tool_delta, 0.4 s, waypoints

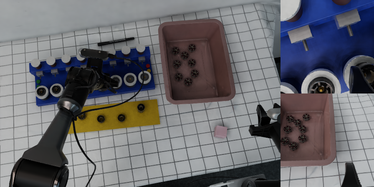R 339 719 184, -6 56 83, 100 -1 8, 37. L -131 867 320, 7 94 34, 98 -1 -18, 24. Camera 953, 0 95 30, 100 0 0

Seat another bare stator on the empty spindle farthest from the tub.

R500500500500500500501 L496497494500501500490
